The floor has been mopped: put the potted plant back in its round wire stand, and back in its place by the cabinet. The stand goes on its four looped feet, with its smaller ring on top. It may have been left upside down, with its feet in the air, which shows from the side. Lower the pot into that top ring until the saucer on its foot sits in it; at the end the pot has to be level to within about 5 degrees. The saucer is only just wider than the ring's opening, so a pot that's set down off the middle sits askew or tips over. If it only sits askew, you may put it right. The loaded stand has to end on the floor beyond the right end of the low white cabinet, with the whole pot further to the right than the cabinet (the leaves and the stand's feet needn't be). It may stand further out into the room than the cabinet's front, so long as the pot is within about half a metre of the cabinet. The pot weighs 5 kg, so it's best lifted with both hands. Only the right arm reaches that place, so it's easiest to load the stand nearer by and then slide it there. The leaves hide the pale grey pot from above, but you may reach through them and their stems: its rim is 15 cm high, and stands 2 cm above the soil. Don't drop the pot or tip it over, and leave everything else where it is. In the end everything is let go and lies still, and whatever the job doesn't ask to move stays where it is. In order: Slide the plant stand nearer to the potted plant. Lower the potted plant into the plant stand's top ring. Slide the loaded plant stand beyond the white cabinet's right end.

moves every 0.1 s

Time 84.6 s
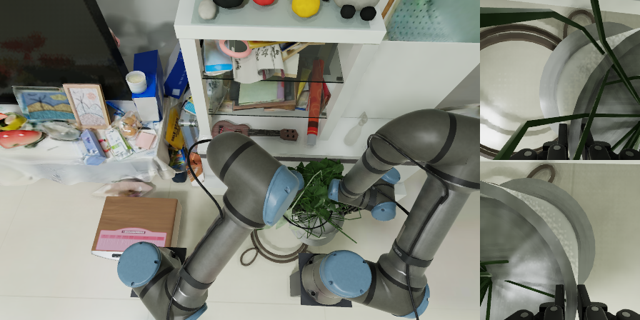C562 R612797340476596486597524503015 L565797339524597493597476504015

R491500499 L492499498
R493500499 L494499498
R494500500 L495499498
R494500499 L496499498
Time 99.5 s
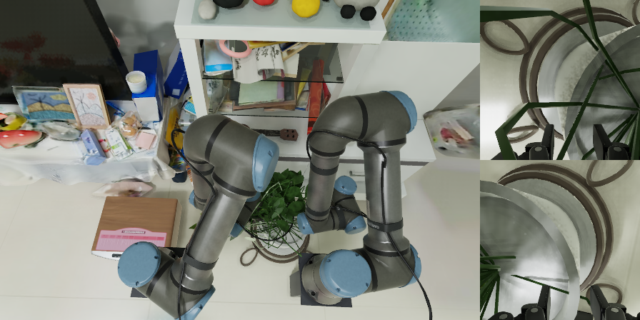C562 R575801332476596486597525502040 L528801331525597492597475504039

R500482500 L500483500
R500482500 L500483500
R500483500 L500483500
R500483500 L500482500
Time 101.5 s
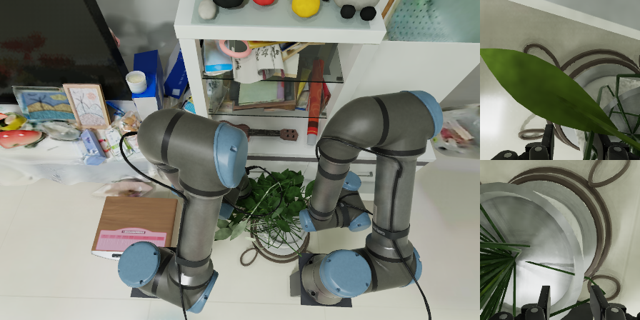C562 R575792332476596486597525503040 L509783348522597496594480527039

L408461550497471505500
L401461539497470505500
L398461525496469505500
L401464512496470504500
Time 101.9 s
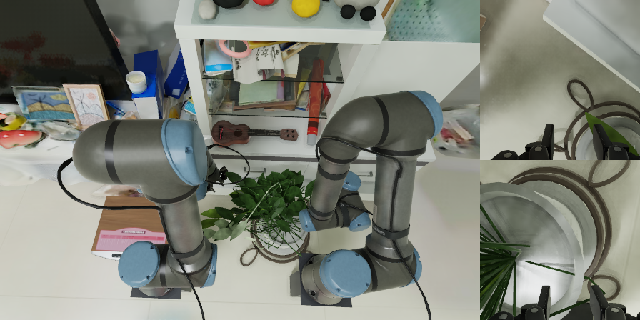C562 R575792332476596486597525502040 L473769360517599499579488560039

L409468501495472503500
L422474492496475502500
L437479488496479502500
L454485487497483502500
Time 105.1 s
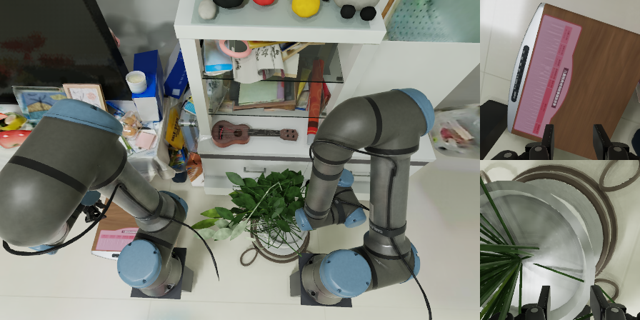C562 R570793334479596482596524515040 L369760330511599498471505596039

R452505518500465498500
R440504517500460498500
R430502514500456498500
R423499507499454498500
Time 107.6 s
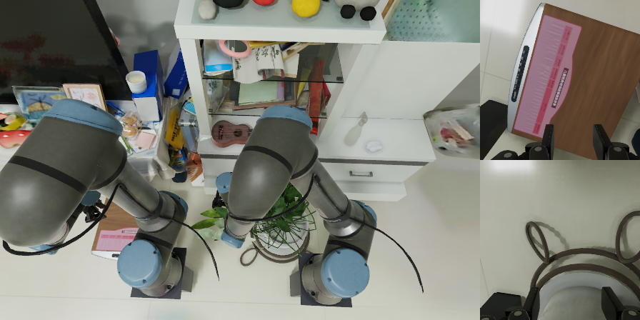C562 R505799329520596479504521598060 L369760330511599498471505596039

R501517500
R501518500
R500517501
R500518501
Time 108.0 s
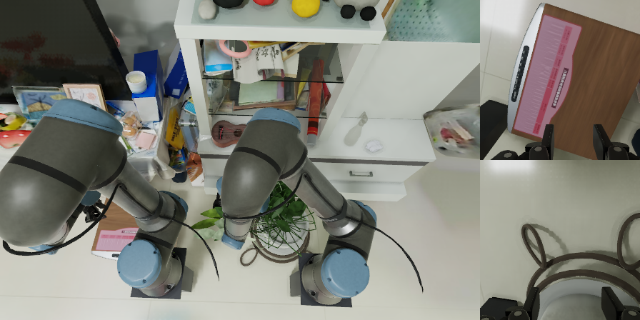C562 R505805329520596479504521598060 L369760330511599498471505596039

R500518500
R501517500
R501517500
R501517500
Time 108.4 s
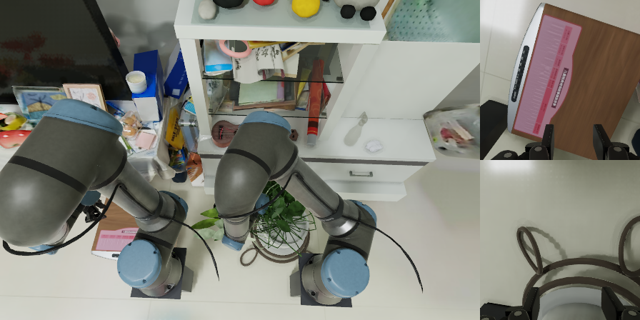C562 R505811329520596479504521598060 L369760330511599498471505596039

R501518500
R501517500
R500518500
R501518500
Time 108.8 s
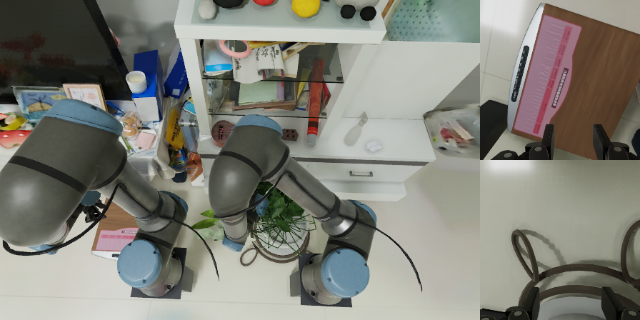C562 R505817329520596479504521598060 L369760330511599498471505596040

R500517500
R501517500
R500517500
R501518500
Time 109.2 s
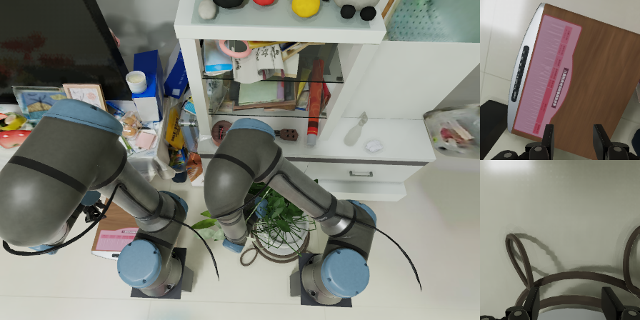C562 R505823329520596479504521598060 L369760330511599498471505596040

R501518500
R501518500
R501518500
R501517500
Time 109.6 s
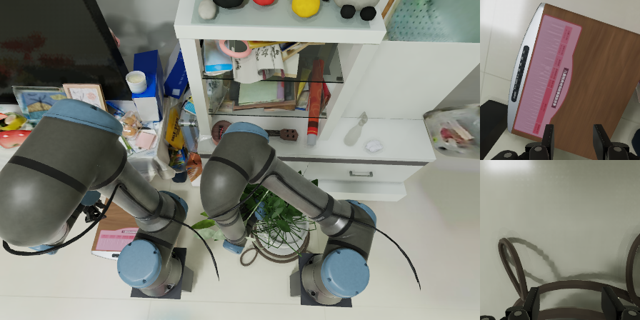C562 R505829329520596479504521598060 L369760330511599498471505596040

R502517500
R502517500
R503518500
R503518500
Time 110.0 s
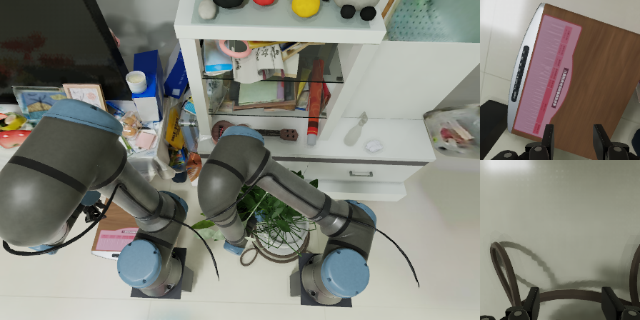C562 R506835329520596479504521598060 L369760330511599498471505596040

R503518500
R503517501
R503517500
R504517500
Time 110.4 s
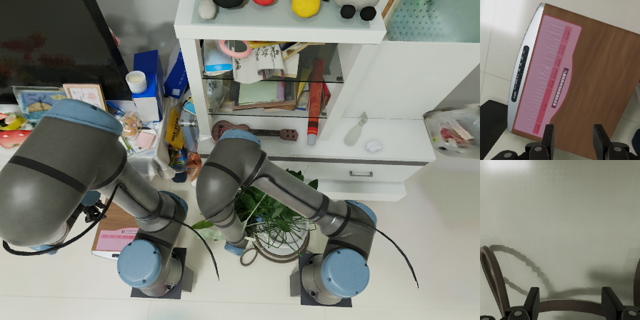C562 R506840329520596479504521598060 L369760330511599498471505596040

R505517499
R506517500
R506517500
R506517500
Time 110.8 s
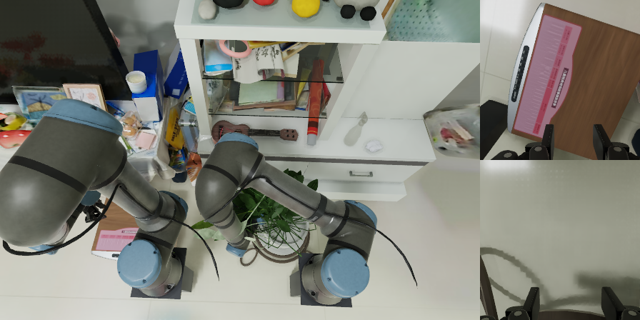C562 R508846329520596479504521598060 L369760330511599498471505596040

R506517500
R506516500
R507511500
R509505499
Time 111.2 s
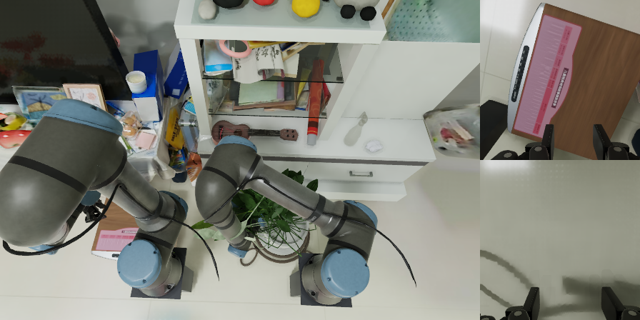C562 R510850329520596479504521598060 L369760330511599498471505596040

R510501499
R511501499
R511501499
R511501499
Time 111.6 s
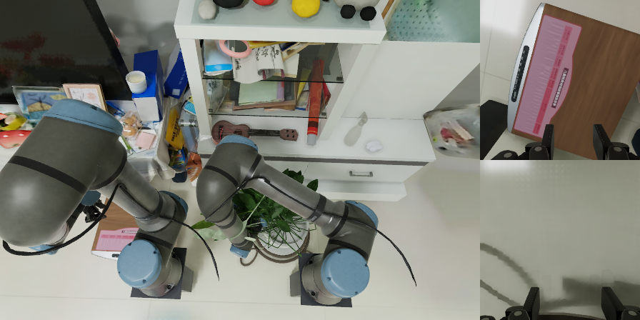C562 R512850329519596479504520598060 L369760330511599498471505596040

R515501498
R518502498
R521502498
R522502498
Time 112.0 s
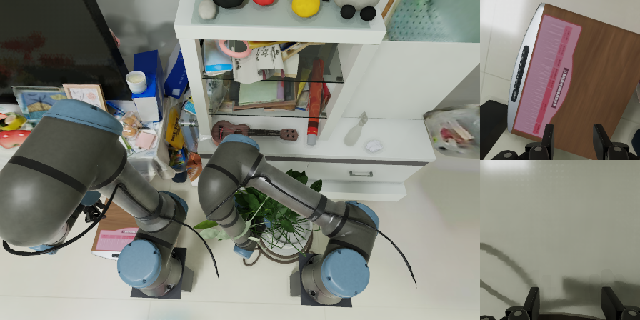C562 R517850329519596479504520598060 L369760330511599498471505596040

R522501497
R522501497
R522501497
R522501497
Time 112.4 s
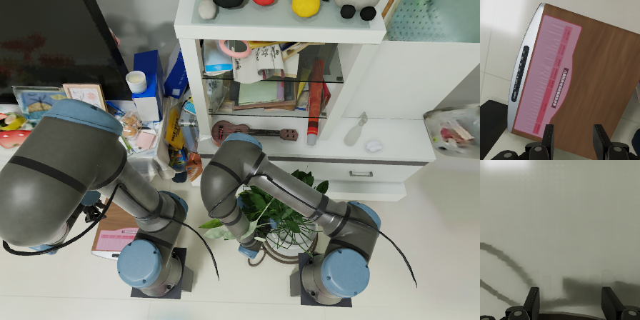C562 R523850328519596479504520598060 L369760330511599498471505596040

R522501497
R521501497
R522502498
R522501497
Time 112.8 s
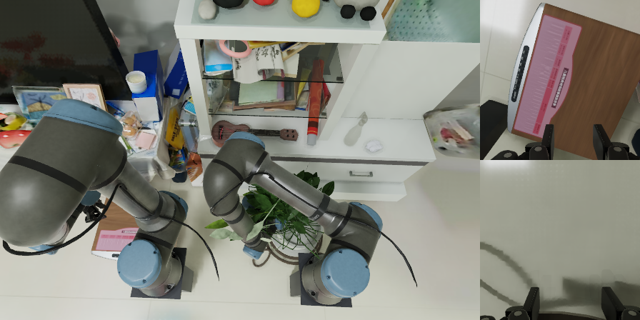C562 R529851328519596479504520598060 L369760330511599498471505596040

R522501498
R522501497
R521501497
R522501497
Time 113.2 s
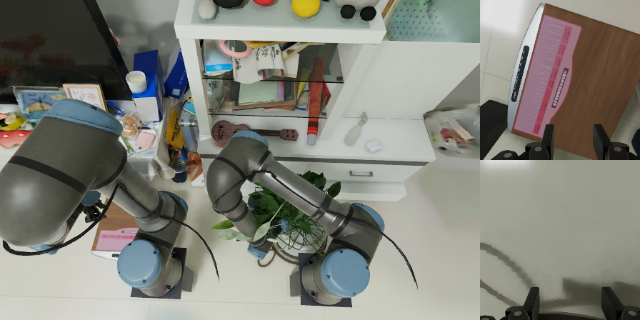C562 R535850328519596479504520598060 L369760330511599498471505596040

R522501497
R522501497
R521501497
R521501497
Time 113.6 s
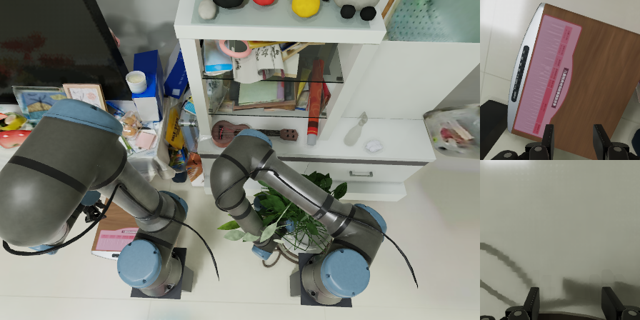C562 R541851328519596479504520598060 L369760330511599498471505596040

R521501497
R522501497
R522501497
R522501497
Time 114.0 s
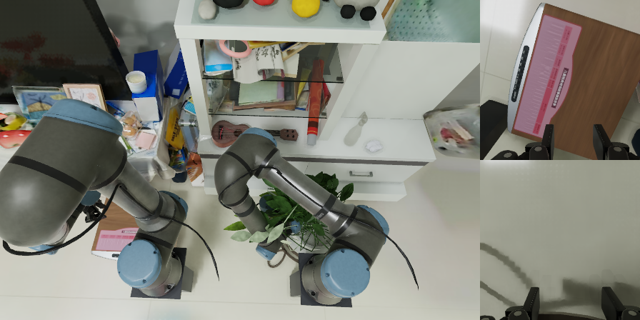C562 R547851327519596479504520598060 L369760330511599498471505596040

R521500497
R521500497
R521501497
R521501496
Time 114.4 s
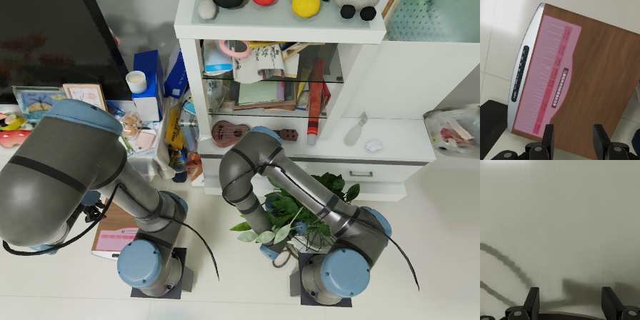C562 R553851327519596479504520598060 L369760330511599498471505596040

R521501496
R521500496
R521500497
R521500497
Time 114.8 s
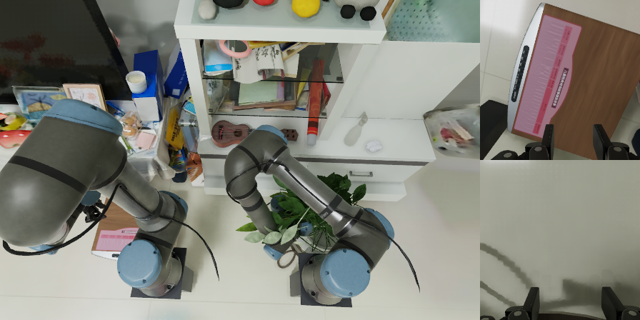C562 R559851327519596479504520598060 L369760330511599498471505596040

R521501497
R521501496
R521501496
R521500496
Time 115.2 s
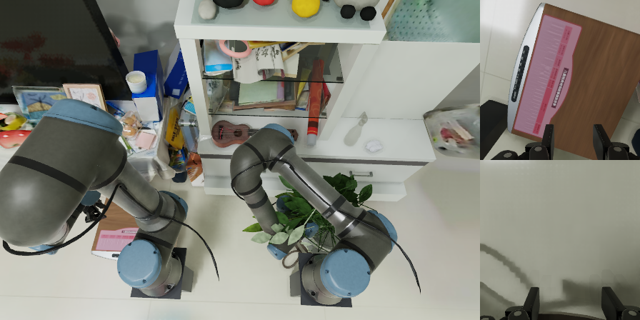C562 R565851327519596479504520598060 L369760330511599498471505596040

R521500497
R520500497
R520501497
R520501496
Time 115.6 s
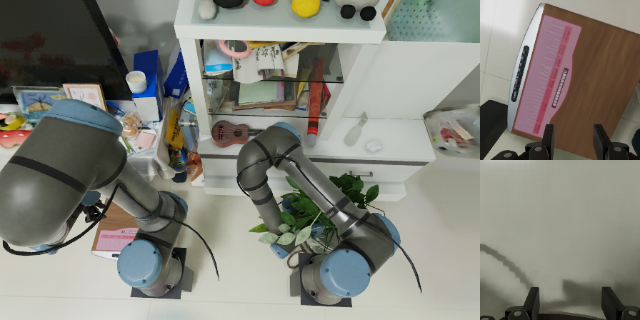C562 R570851327519596479504520598060 L369760330511599498471505596040

R521501496
R521500496
R521500496
R520500496
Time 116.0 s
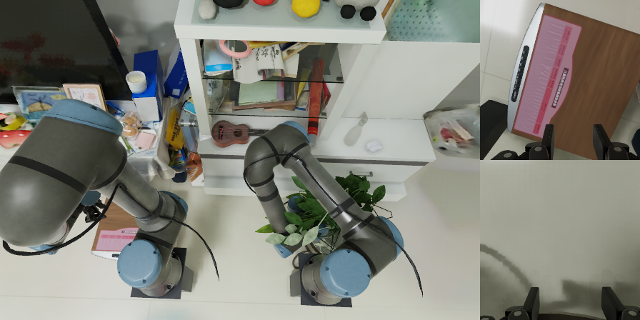C562 R577851326519596479504520598060 L369760330511599498471505596040

R520500496
R520500496
R520500496
R520501496
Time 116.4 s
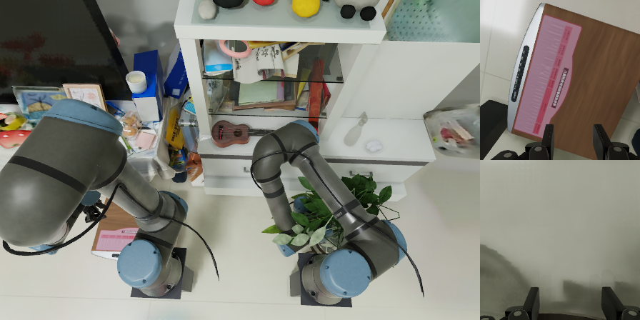C562 R583851326520596479504520598060 L369760330511599498471505596040

R520501496
R520501496
R519500497
R519500497
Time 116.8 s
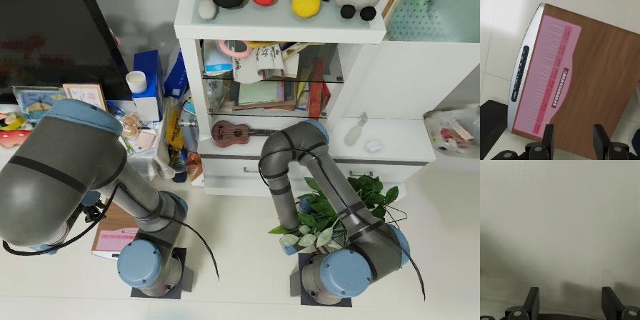C562 R589851325520596479504520598060 L369760330511599498471505596040

R519500497
R519501497
R519501497
R519501498
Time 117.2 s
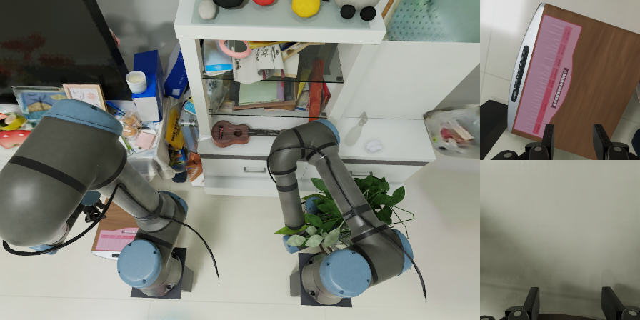C562 R595851325520596479504521598060 L369760330511599498471505596040

R519500498
R518500498
R518500498
R517501499
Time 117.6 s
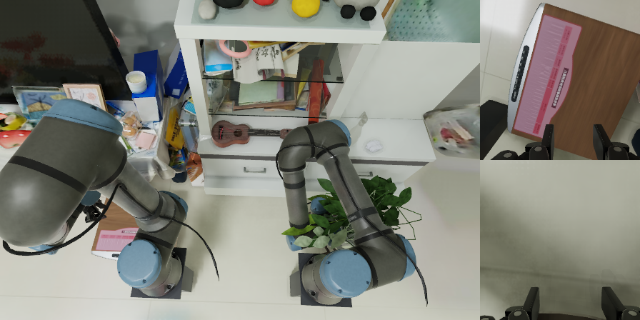C562 R601851324520596479504521598060 L369760330511599498471505596040

R518501499
R518500499
R519500499
R518500499
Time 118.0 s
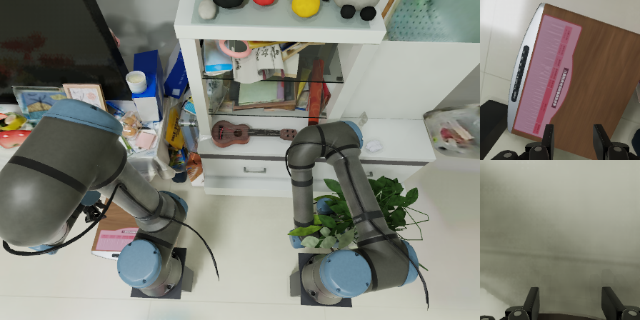C562 R607851324520596479504521598060 L369760330511599498471505596040

R518501500
R518500499
R518500500
R518500499
